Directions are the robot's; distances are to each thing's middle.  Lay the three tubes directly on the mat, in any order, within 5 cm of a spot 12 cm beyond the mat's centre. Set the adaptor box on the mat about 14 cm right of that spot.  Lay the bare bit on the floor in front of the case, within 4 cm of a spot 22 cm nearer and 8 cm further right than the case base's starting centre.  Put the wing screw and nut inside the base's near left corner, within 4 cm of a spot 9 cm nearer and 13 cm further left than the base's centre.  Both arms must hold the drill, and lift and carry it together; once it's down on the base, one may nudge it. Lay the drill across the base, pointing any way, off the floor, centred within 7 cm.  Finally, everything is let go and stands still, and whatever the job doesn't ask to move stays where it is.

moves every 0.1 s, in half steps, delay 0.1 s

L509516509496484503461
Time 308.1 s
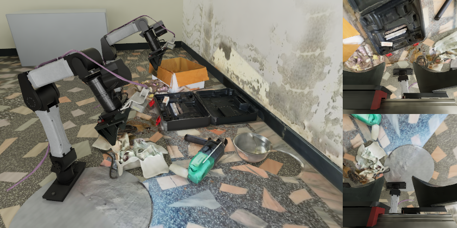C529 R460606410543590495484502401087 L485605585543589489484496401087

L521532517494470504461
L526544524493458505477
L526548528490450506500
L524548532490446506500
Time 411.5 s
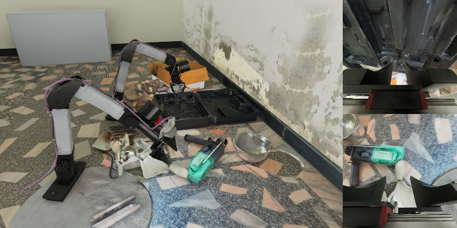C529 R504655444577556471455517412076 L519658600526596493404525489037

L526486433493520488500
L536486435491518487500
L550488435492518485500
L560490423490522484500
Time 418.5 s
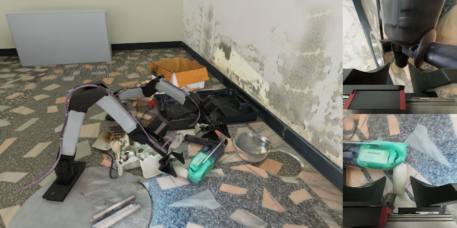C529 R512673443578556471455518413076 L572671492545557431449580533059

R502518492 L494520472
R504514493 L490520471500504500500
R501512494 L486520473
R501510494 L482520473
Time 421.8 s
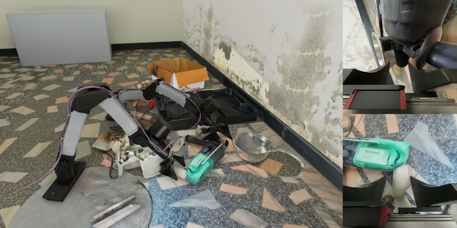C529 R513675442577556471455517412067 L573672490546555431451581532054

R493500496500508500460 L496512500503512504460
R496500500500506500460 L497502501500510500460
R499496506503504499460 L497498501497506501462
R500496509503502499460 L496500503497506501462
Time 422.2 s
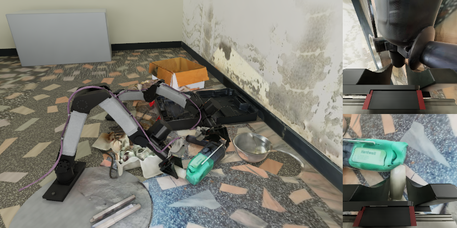C529 R512675441576556468452516414044 L573673489544557431451580535039

R501496507504502497460 L496500503497506501462
R501496507 L493504505498506504490
R500498504 L488506507500504504490
R499498502503500499490 L482510514501502507490
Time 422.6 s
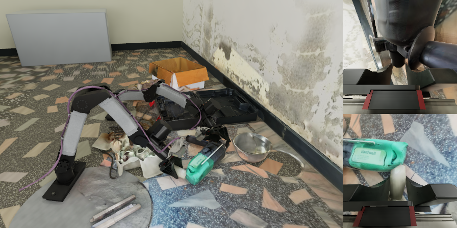C529 R512675441576556467451516414044 L573673489544556430452581534039

L475512519505500509490
R499498502503496499490 L471514523505498509490
R499496502503492499490 L466516528505496512490
R499496502501488498490 L463516531505492513490
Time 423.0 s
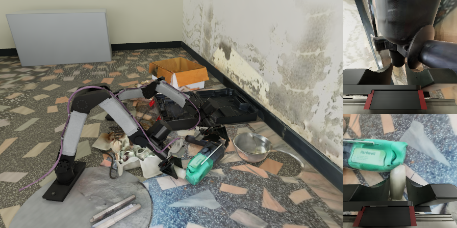C529 R512676441576557468452516414044 L572673490546554430454582533037

R500496504501486498490 L459518533505490513490
R500496504500484500490 L456518534504488515490
R501496507502484501490 L456518536503486517490
R501496507502482501490 L454516535501484516490
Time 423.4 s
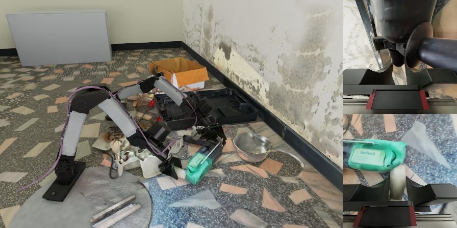C529 R512676440578557472457516411045 L568673494550554432454583532036

R500496509503482499490 L454516535501482516490
R500496509501480498490 L454516535500482518490
R500496509501482498490 L456516532500482518490
R500496509502486501490 L463516526500486518490
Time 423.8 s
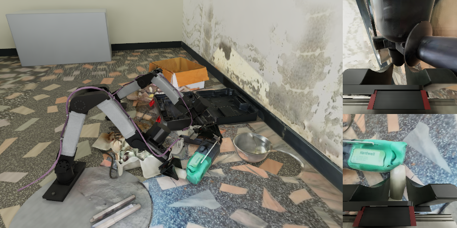C529 R512676440579556477463516409045 L565672497554554435453583530034

R500494509502488501490 L465516525498486517490
R499494511503488499490 L465514525498486517490
R499494511503486499490 L465514525498486517490
R498494513503486499490 L467512526499486515490
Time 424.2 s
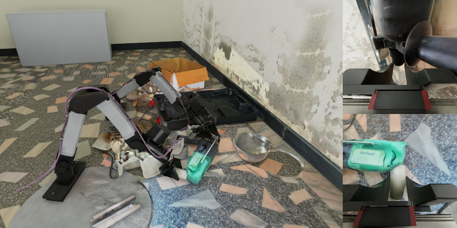C529 R512676439580557481466516407045 L562672499557554438451583527034

R497494514501486498490 L470510525497486514490
R499494515501486498490 L472508524497486514490
R498494517501486498490 L478508523498488513490
R498494517503488499490 L481506520498488513490
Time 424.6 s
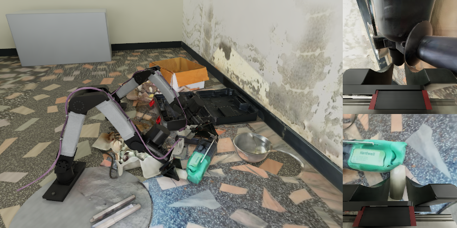C529 R512676439581556483469516406045 L561672501559554440450583525033

R497494519503488499490 L484506519498490513490
R497494519503488499490 L484506519498492513490
R497494519503488499490 L485506517498492513490
R497494519503490499490 L485506517498492513490
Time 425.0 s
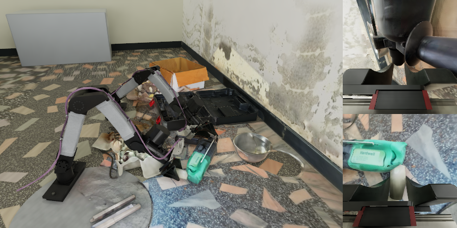C529 R512676439581556483470516406045 L560672501560554440450583524033

R498494517502490501490 L485506517498492513490
R498496517502492501490 L488504516497494510490
R501496516504494500490 L492502512498494508490
R501496516503494499490 L493502510498496508490
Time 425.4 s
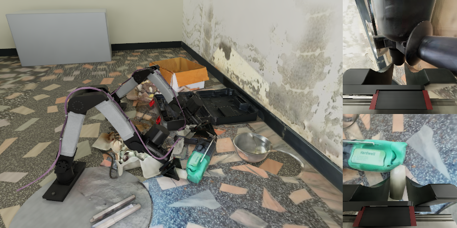C529 R512676439581556485472515405044 L559673502559555441447582523032

R502496514 L496502507497496505490
R502498514 L497502505
R501498512 L498502504
R501496512
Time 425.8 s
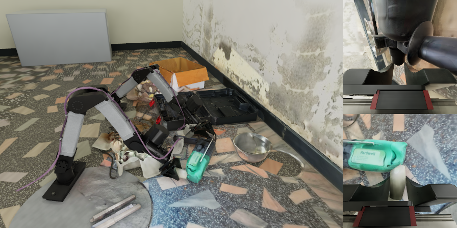C529 R512675439581556486473516405044 L558673503559556442445581522032

R501496512
R502498510
R502498510
R502498510
R502498510
R502498510
R502498510
R502498510
R503498508
R503498508
R503498508
R503498508 L502502501500502500518
R503498508 L502502501500502500518
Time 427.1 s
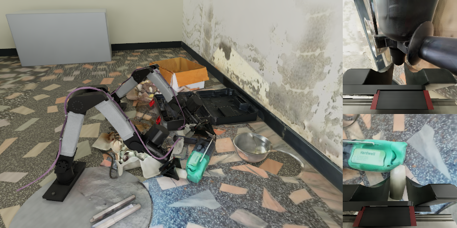C529 R512675439581556486473516405044 L558673503559556442445581521032

R502498510 L502502501500502500516
R503498508 L507492499
R503498508 L509492500504502493500
R503498508 L509494500504502493500
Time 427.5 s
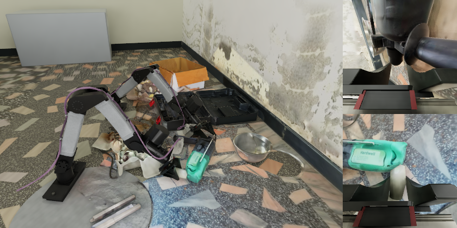C529 R512676439581556486473516405044 L557674503557557441442579520048

R503498508 L505484504504502493500
R501498507 L500476509503500495500
R501498507 L492462516504500493500
R501498507 L486446524502498492500
R503498504 L500430522497498492516
R503498499 L521414517492498489515
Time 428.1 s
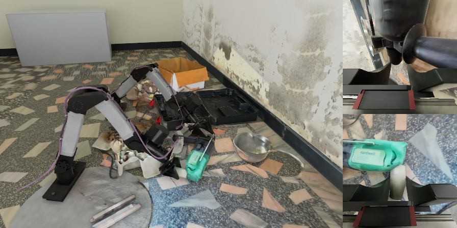C529 R512676441582557488474516405044 L554674505557559443442578522052

R504498493 L529412510490502493509
R504498493 L533414514490502497500
R504498493 L539408515487502498500
R504498493 L542404514486504497500
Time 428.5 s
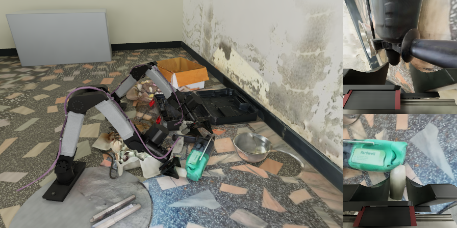C529 R511676441582557488475516405044 L551674505548564439435572525064

R504498493 L543404512486504497500
R504498493 L546404511486504497500
R503498495 L549406513484504497500
R503498495 L553414519487502496500
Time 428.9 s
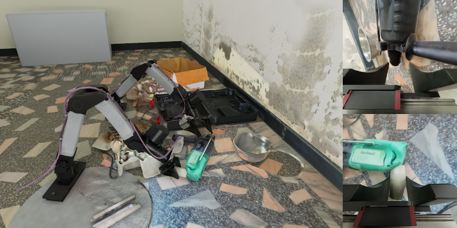C529 R511676441582557488475516405044 L549669503536566433430566527064

R503498495 L547436523491500496500
R503498495 L539456521494498495500
R503498495 L534466521497496492500
R503498495 L536466522498496490500
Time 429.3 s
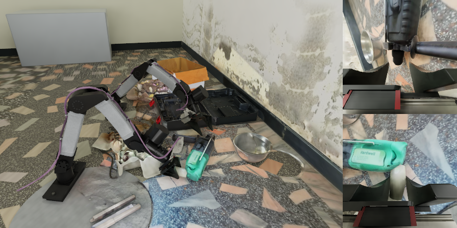C529 R511676441582557488475516405044 L548667503529566430426562528064

R503498495 L538464523498494490500
R503498495 L538464523498494490500
R503498495 L542462523499494488500
R503498495 L547460523498492486500
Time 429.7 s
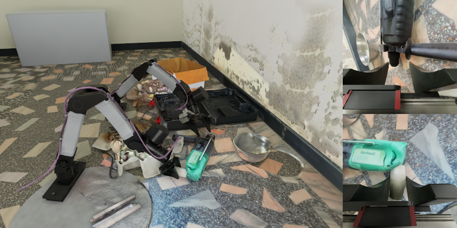C529 R511676441582557488475516405044 L546669503524567430424558529064

R503498495 L551456523498492481500
R502498496 L553456524498490481500
R502498496 L553456524498490481500
R502498496 L554456526498490481500
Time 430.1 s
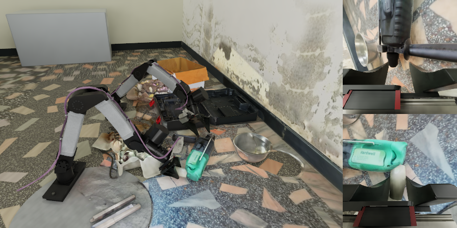C529 R511676441582557488475516405044 L545669503523567429424557529064

R502498496 L547460523499490484500
R502498496 L533472519502492487500
R502498496 L518486509504496493500
R502498496 L508492502
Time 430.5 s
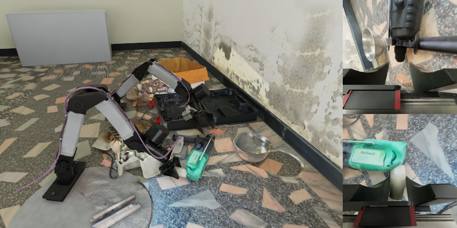C529 R511676441582557488475516405044 L551664506529565430426562526064

R502498496 L504494500
R502498496
R502498496
R502498496 L496502498
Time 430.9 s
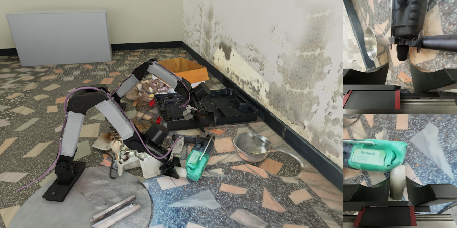C529 R511676441582557488475516405044 L552663506531564430428564526064

R502498496
hold
hold
hold
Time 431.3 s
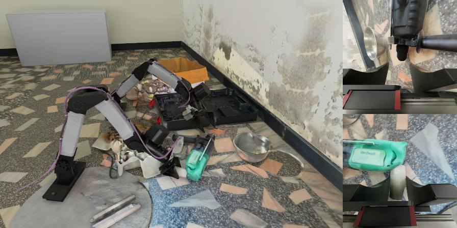C529 R511676441582557488475516405044 L552663506531565430427563527064

L505514509499502502500
L510528516498504504500
L513540497498506504500
L511546483497506505500
L503536475498508504500
L501528471496508503500
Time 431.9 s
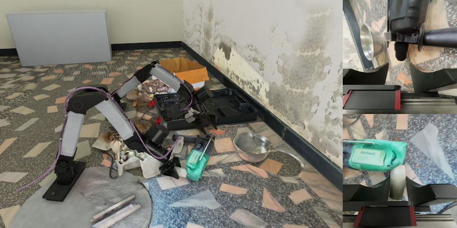C529 R511676441582557488475516405044 L555670507530566431427562527064

L500518469496508500500
L497518465495508502500
L493516468496508503500
L493516470496508503500
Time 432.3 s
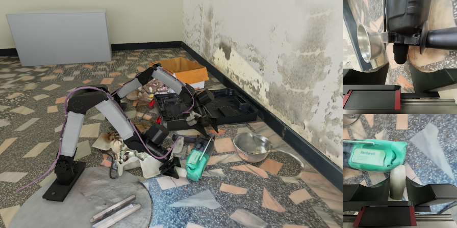C529 R511676441582557488475516405044 L557672504530565430427563528064

L494514472497508501500
L492516471496508503500
L490516475496508503500
L489516477496506503500
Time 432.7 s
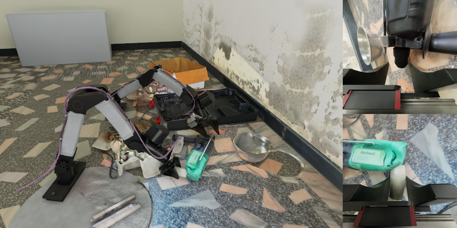C529 R511676441582557488475516405044 L558673502529565430428563529064

L490514475496506503500
L491512478496506503500
L490510480497506501500
L490508484496506503500
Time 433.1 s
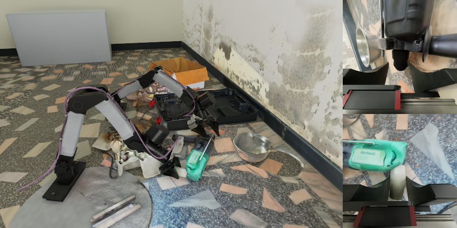C529 R511676441582557488475516405044 L558674501529565430428563529064

L490506484496506503500
L490506484496506503500
L489508486496506503500
L488508488
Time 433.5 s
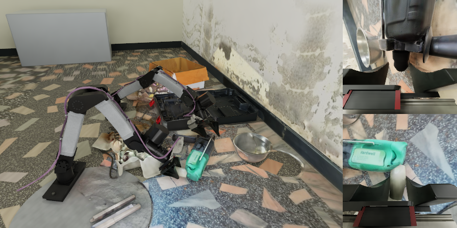C529 R511676441582557488475516405044 L558674500528564429428563529064

L491506491
L495504496
L498504499
L499504502
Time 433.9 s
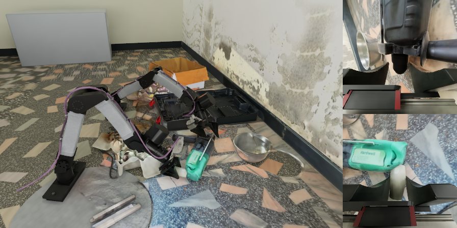C529 R511676441582557488475516405044 L557674499526564428428563530064

L499504502
L499504502
L499504502
L499506502
L499504502
L499506502
L499504502
L499504502
L499504502502498501460
L499504502502498501460
L499504502502500501460
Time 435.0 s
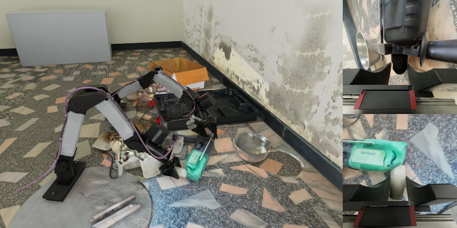C529 R512676442582557488475517405044 L556675499526564428428563530042

L502498501501500498460
L502498501501500498460
L502498501501500498460
R500490500 L501490503
